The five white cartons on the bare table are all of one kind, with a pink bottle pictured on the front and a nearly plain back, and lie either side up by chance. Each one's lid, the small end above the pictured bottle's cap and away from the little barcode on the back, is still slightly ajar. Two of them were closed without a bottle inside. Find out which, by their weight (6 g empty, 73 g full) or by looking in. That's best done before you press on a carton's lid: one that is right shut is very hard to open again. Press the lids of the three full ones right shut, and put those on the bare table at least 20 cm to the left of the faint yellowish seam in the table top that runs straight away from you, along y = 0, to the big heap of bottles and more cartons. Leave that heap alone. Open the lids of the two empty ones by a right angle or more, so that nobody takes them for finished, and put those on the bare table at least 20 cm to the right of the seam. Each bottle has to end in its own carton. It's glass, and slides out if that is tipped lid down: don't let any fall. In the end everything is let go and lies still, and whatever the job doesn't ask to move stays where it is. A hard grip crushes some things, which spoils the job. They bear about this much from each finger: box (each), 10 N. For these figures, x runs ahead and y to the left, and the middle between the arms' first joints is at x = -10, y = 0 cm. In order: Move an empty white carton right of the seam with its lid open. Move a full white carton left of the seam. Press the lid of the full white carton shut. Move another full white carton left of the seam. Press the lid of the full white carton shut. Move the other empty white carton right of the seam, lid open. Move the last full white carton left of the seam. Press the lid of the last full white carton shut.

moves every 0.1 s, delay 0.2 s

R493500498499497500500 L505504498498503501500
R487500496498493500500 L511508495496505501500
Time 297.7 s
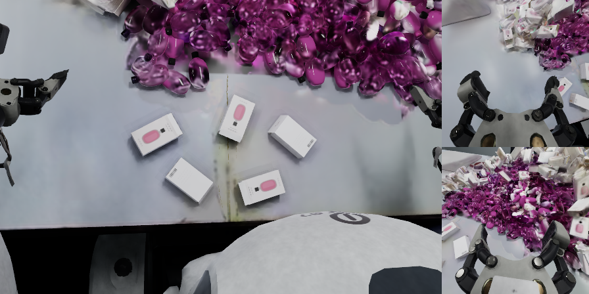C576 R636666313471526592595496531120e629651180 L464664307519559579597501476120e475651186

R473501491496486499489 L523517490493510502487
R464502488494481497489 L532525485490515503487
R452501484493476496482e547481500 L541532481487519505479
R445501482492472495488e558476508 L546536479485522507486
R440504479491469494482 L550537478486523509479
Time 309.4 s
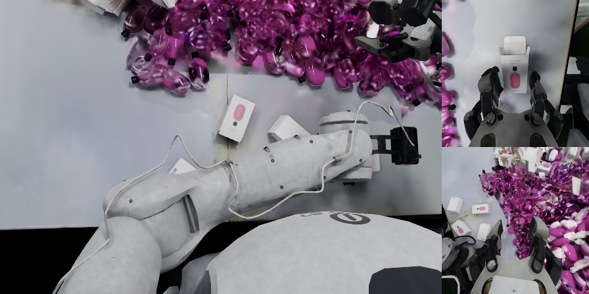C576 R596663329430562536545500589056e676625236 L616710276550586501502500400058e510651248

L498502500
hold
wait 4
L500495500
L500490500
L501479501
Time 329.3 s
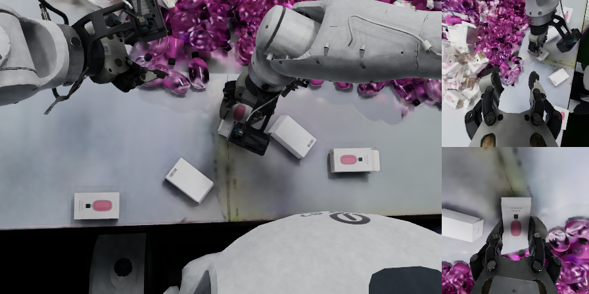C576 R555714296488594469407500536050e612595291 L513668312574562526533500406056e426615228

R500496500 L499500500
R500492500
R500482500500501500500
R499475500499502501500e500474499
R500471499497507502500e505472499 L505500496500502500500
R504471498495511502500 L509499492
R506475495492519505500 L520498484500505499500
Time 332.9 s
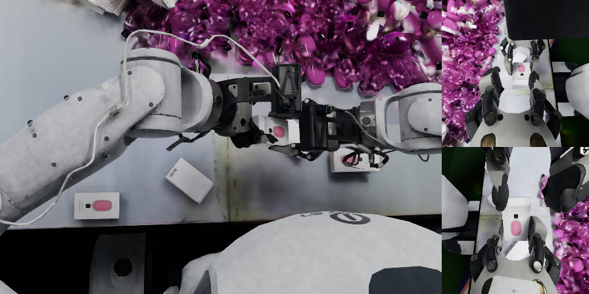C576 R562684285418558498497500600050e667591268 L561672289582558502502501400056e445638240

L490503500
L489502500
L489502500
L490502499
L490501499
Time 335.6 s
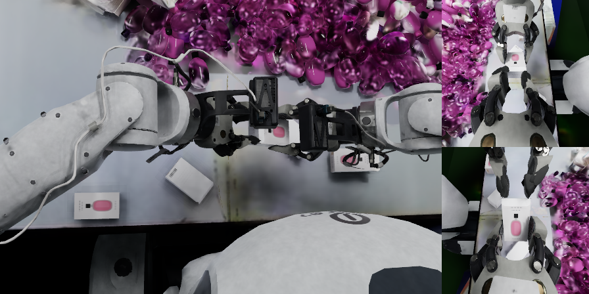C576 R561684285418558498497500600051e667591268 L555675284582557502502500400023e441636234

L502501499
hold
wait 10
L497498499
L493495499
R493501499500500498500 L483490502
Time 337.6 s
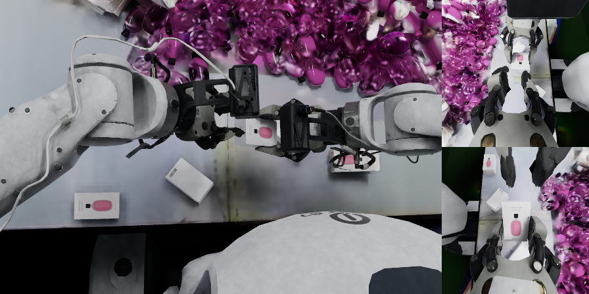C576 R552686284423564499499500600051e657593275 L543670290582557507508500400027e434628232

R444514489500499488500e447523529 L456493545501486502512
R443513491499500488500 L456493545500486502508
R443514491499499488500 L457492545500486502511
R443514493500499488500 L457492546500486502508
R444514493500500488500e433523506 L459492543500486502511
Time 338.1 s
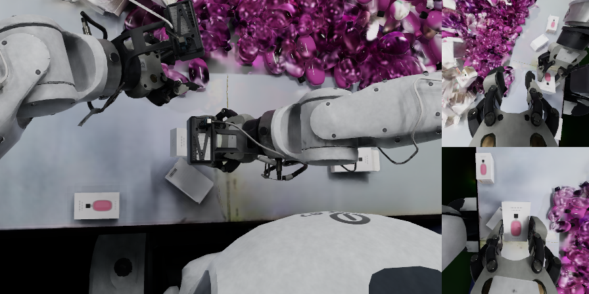C576 R524692279438579498498500600051e629600288 L522666310576560525531499405043e429620230

R444514494501500488500e433524498 L461493540500487502507e500500501
R445515493500501489500 L471494529500491502507e501502501
R447515494500501489500 L481496519500494500500
R459519496500501490500 L492497509
R469522498500501492500e460525480 L497498504
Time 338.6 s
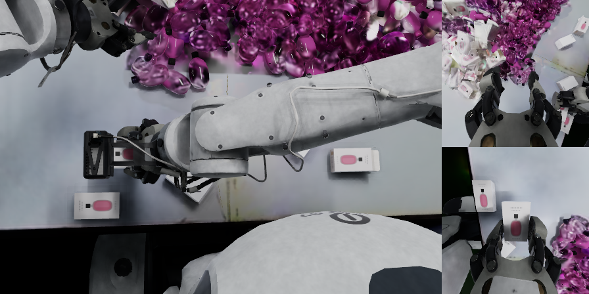C576 R496699274456590499497500600051e598609287 L505663326569562537548500412056e428618231

R486527501500501495500e480529483 L499499501
R494528500 L499499501
R502525501
R504521501
R504515502e502516494
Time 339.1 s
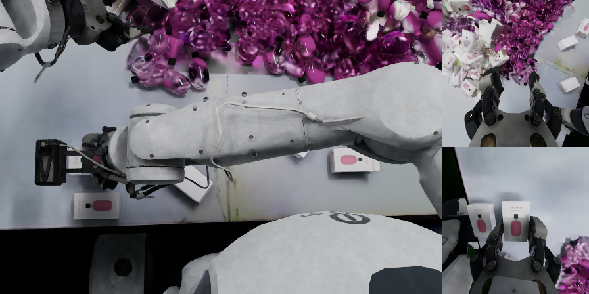C576 R487709272461592499497500600051e584618280 L505663326569562538549500413056e428618231

R504510502e503516494
R504506501499501498514
R504504502500501498505
R503503503
R504503502
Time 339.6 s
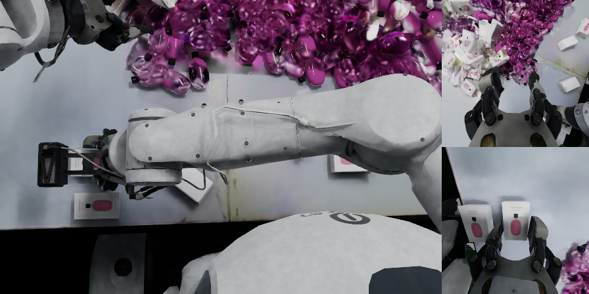C576 R487712272461592499497500600059e584623278 L505663327569562538549500413056e428618231

R504503502
R503503503
R502503502
R502502501
hold
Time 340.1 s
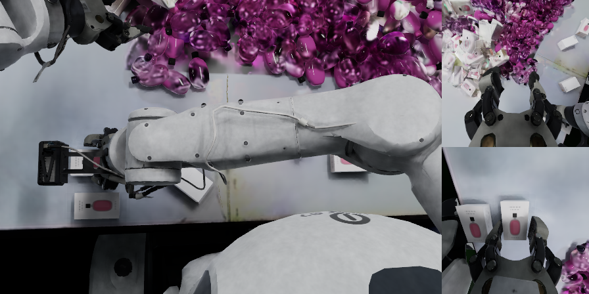C576 R487713273462593499498500600056e584623278 L505663327569562538549500413056e428618231

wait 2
R500494500
R500489500
R500477501499501501500
R501469501499502501500e513496507
R508463503496510503500e525501509
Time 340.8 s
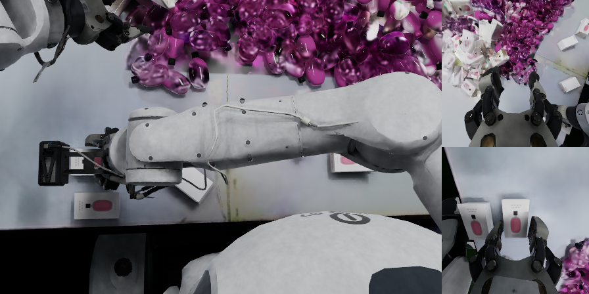C576 R488709272463593499498500600056e587622279 L505663327569562538549500413056e428618231

R514463502492518505500
R528469504486529506500
R535474505482536507500
R542480506478541509500
R544481504475543510500e567544473
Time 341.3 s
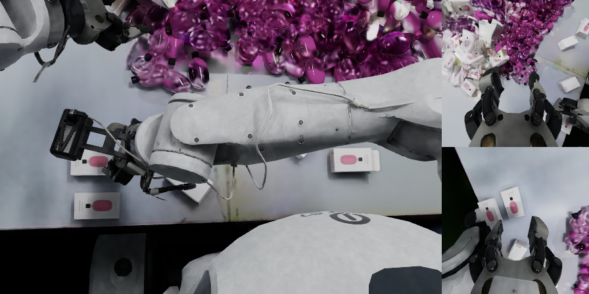C576 R499693276457590500538518591056e604626281 L505663327569562538549500413056e428618231

R546482505473544509500e564548460 L503503494500503502500
R545482503471544510500 L505507488499506503500
R547484506471543510500 L511514476498513506500
R527491503482525506500 L508511482498510504500
R536488508479530505500e546474498 L511512478498511505500
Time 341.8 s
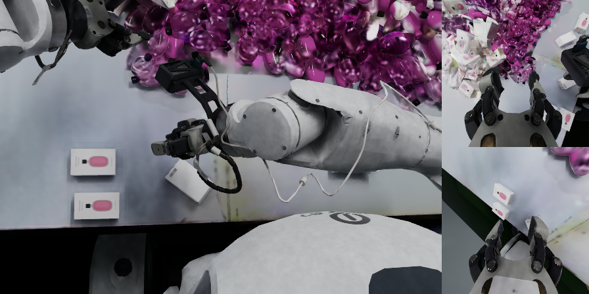C576 R520685278442582497578556527056e634641269 L506666322569566531540500409056e428618232

R549485512471540506500e555483478 L515521464498519509500
R558483512464546507500e558496456 L523528450497526512500
R561480512459549508500e556501444 L524530448498527512500
R563480511456550509500e554495441 L524529449500527512500
R565480510454549509500e553482445 L523529448501527512500
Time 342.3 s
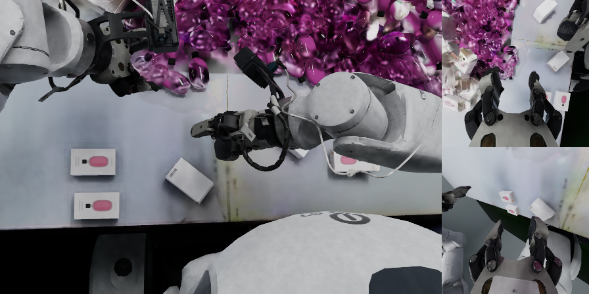C576 R537678282433574496569560460056e654635261 L514677303563577504507500400056e431621235

R566481510453547508500e551468450 L524528447502528512500
R561483510456542507500e544462459 L524528447503528512500e511503521
R554485510461536506500e536461466 L524528447504527511500e512500526
R538491508474524504500e522471478 L520525454504524510500
R523496505486513501500 L518521459504522508500
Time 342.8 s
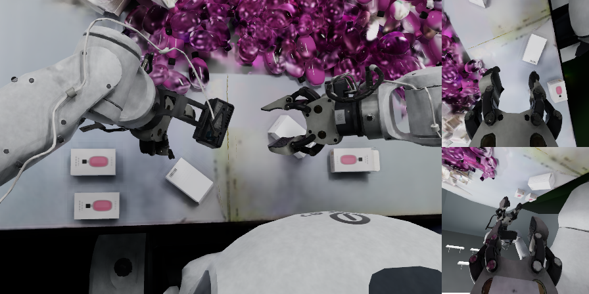C576 R561669285422562497514512402056e673627243 L525692278540590483460500408056e436626242

R509498502493505501500 L513514471504516505500
R504500502 L509510479503510503500
L504505491501505502500e504497509
L503501495e501494508
hold
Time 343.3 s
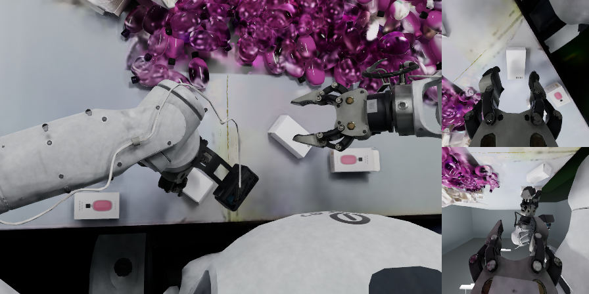C576 R567668287421561498503500400056e678620238 L531700264527594479439499421056e441628249

hold
hold
hold
L500505500
L500509501
L500517500
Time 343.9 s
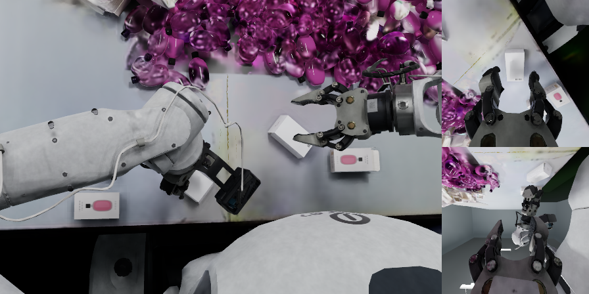C576 R567668287421561498503500400056e678620238 L531700265527594479439500421056e442627251

L500523500e503499505
L500525499e503496508
L498523500
L499515500
L499509498
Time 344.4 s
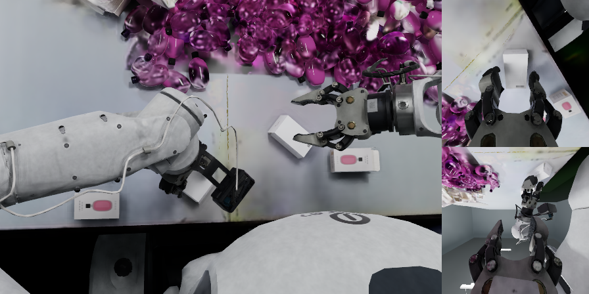C576 R567668287421561498503500400056e678620238 L531710266527594479439500421056e443627252

L500505499500499500495e500489511
L500503499500499500495e500485515
L497501501501501500494
L498501501501501500494
L499500500500500500495
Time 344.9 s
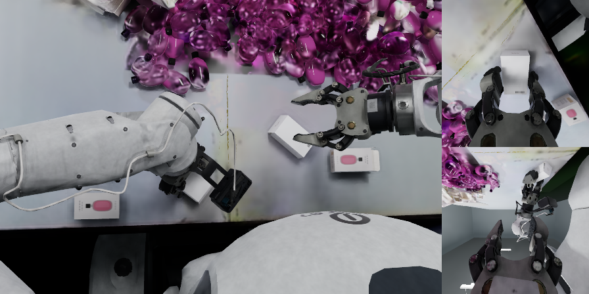C576 R567668287421561498503500400056e678620238 L531713265527594479439500420051e444625255

hold
hold
L500500500500500500507
R497503499 L499497500
R494507497500500502500 L499493500
R488512495 L501484500
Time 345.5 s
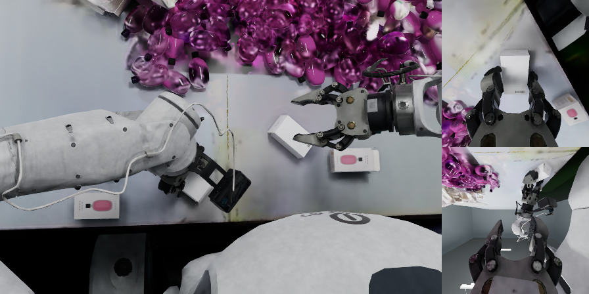C576 R567668287421561498503500400056e677621238 L531712265527594479440500420051e443624256

R485516494500500502500 L502478501e497480512
R482516494500500503500 L504473505499496497500e494476511
R483516495 L503471509497493495500
R487512496 L506473514494488491500
R490507498 L510475518493484487500
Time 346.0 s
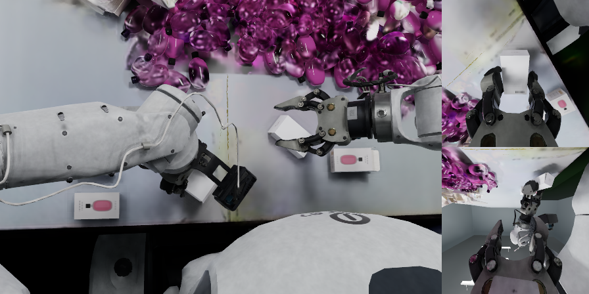C576 R559675285418557498502500400056e675626239 L531702266532592478444499417051e440618257

R496504499 L511478522493480484500
R499502499 L511480523493478482500e484491483
L510482523494477481500e485493482
L509483523495478482500
L508486518496481484500
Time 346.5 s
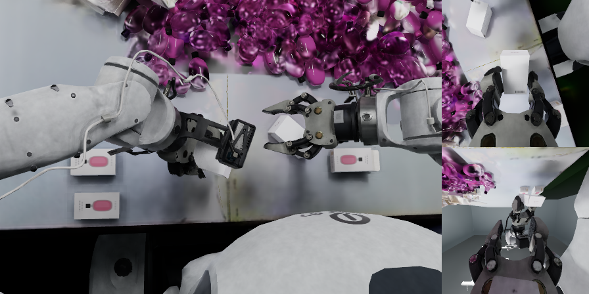C576 R557676284418557498503500400056e673629240 L538690276565575485476501403051e434613250

L507487516497484486500
L505491510498489490500
L503495507500493493500
L502497503500496496500
hold
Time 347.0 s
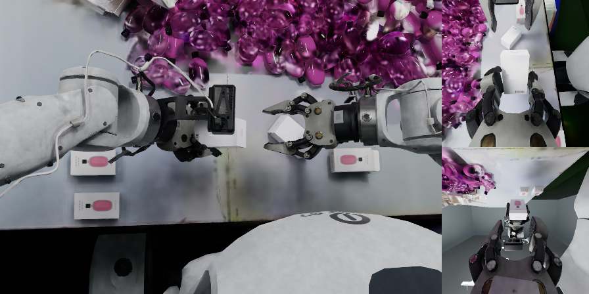C576 R557677284418557498502500400056e673629240 L541684284581558501501500400051e430612244

hold
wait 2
R498504498
R497507496
R493512491
R491517489
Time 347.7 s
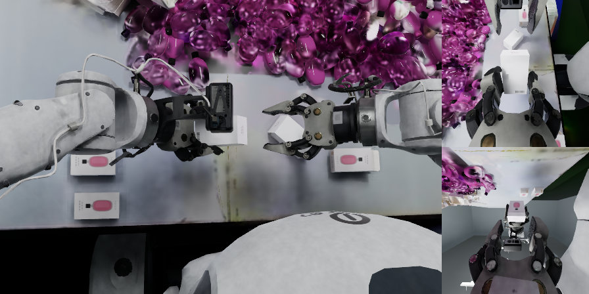C576 R557678283418558498502500400056e672630240 L541684284582557502502500400051e430613243

R487516491
R484514495
R486509498
R490506499
R495499501
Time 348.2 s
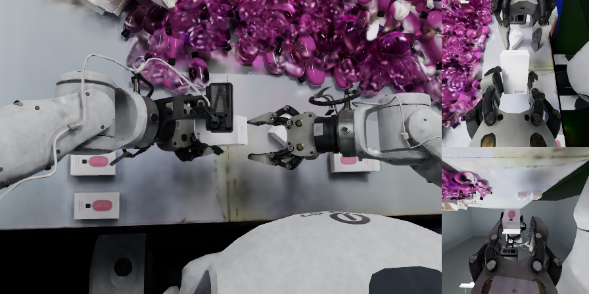C576 R551685280418557498502500400056e670634239 L541684284582557502502500400051e430613243

R498493500
R500489501
R502489502
R502490502
R502489502
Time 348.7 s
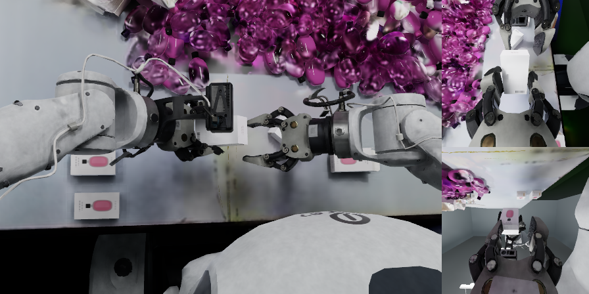C576 R550683280418558498503500400056e669635240 L541684284582557502502500400051e430613243

R501488502
R501487502
R501492501
R500496502
R500498501
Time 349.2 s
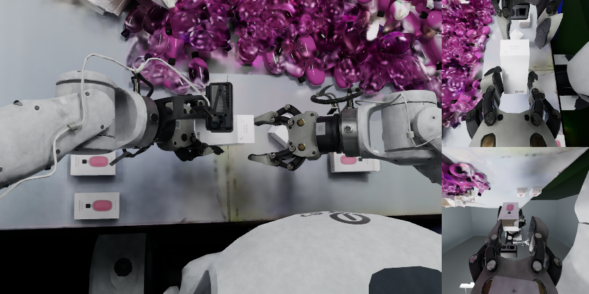C576 R551679280418558498503500400056e670633240 L541684284582557502502500400051e430613243

R500499501
R500499501
R499499502
R499499502
R500499501
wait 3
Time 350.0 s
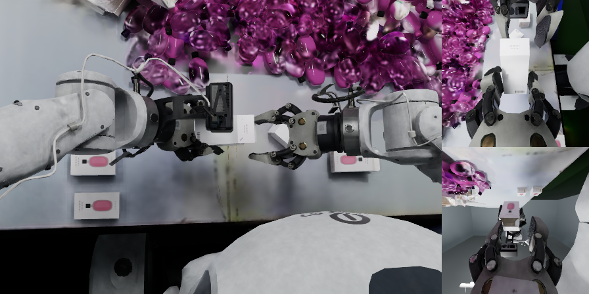C576 R551679280418557498502500400056e670633240 L541684284582557502502500400051e430613243

hold
R498495500
R496490500
R494489500
R494490500
R494492500
R493493501
R495496500
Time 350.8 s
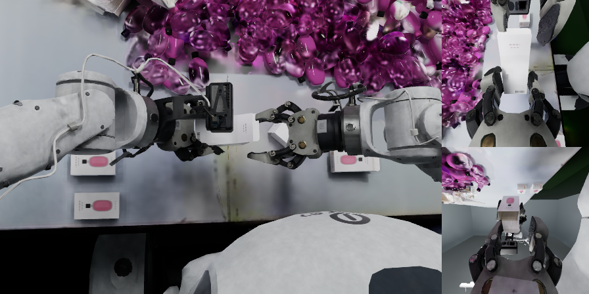C576 R549674280418557498502500400056e670633242 L541684284582557502502500400050e430613243

R498498500
hold
hold
hold
hold
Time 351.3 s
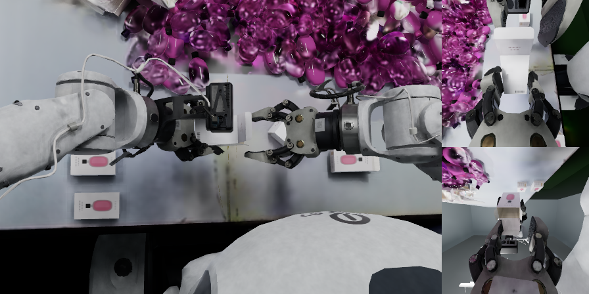C576 R548673280418557498502500400056e670632242 L541684284582557502502500400050e430613243

R504497500
R508494500
R517490502503498501500 L506502497500500502500
R523486504506497501500 L513503495500500504500
R527489513517492499500 L529504488500501506500
R527491518527487498500 L539505484500501508500
R527495525535483496500 L551506478500501509500
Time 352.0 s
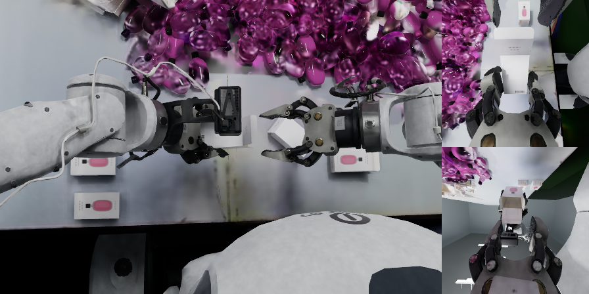C576 R556668282417556499510512401056e674627240 L546686283578563503503500400050e434617247

R528498528540479495500 L555508477500501510500
R527498530542478494500 L558507474500502511500e553539525
R528499530543477493500 L558508475500501511500e561539522
R528498530544476491500 L559508476499500510500
R529500530544476489500 L557510477500501511500
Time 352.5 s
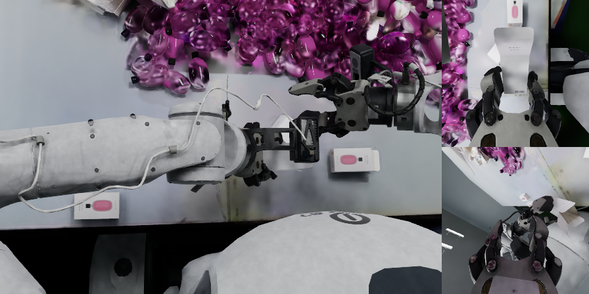C576 R568666296419558510542569442056e678620238 L572691272563578502503500400050e456630260

R529500529541477488500 L557510477500501512500
R528500528539478487500 L557510478500501512500e581516503
R527499529539478486500 L555511479500500512500e580510495
R527499528539477485500e500500499 L554512478500499512500
R527499528538477484500e499502499 L544516483500500510500
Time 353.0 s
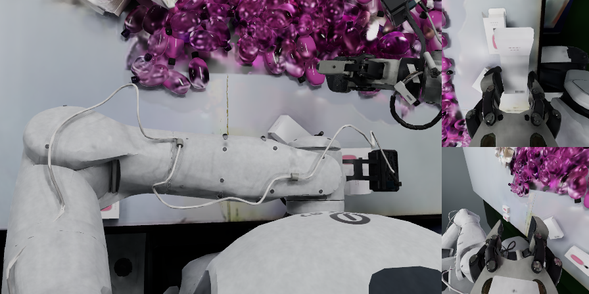C576 R581664312423560522564572527056e680614238 L600697261545590501502500400050e491640266

R527500529537478484500 L535520487500500507500
R525500527534479484500 L518526494500500505500
R524498527532480484500 L509527496
R517498520523486488500 L501524501
R512499514515491492500 L500519500
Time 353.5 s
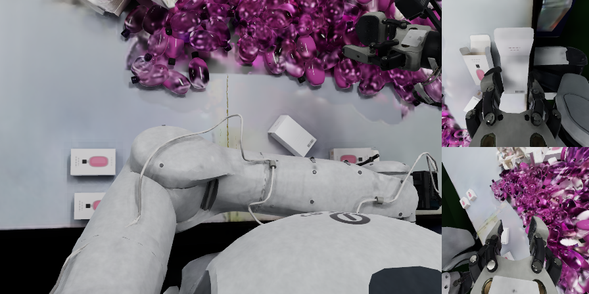C576 R593663326428562532551515585056e680614238 L616707256535594500502500400050e515640261

R505500506507495496500 L500512500
R503500503 L500507500
L501503501500500501514
L500501501500500501506
hold
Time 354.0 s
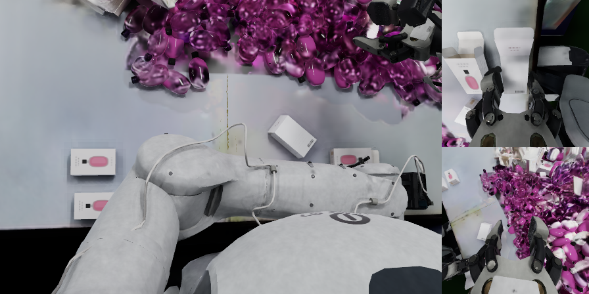C576 R596663329430562535545500590056e680614239 L616712256534594500502500400054e516641259

hold
hold
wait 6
L501495500
R500500500 L501490500
L501480501
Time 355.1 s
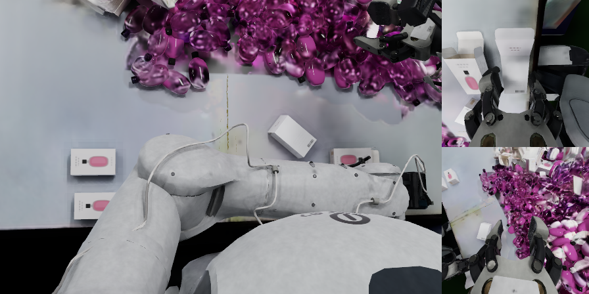C576 R596663329430562535545500589056e680614239 L616712256533594500502500400057e517641260

L501473501
L498465502501499498500
L495460503
L486463507500500496500
L478467511500500494500
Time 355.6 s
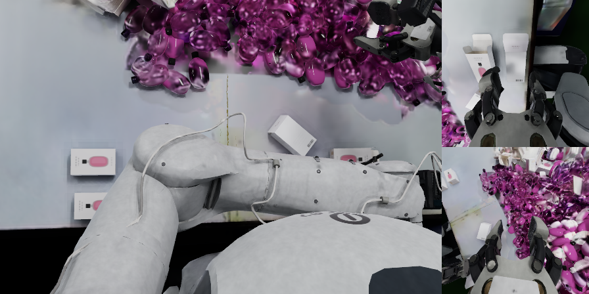C576 R596663329430562535545500589056e680614239 L614698256534594501502500400057e512639263

R498504495500501498500 L463476517500500493500
R497508491499502497500 L457479518500500491500e438492519
R494517480496502494500 L450483521500500490500e429490514
R493524472494503492500 L448484523501500490500
R488531462493504490500 L447485522501499490500
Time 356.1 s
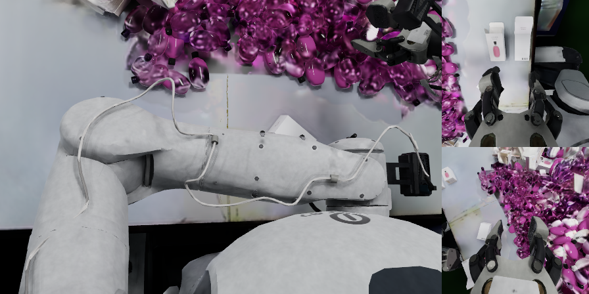C576 R595666326434566536548499588056e680614238 L596685263547588500502499400057e489636268

R487536457491505488500 L448484522500499490500
R484538452490504487500 L447485521500500490500
R483538452490504487500 L447485522500499490500
R482538452490504488500 L447485521500499490500e438480462
R483537452490504489500 L447486523500499490500e445477458
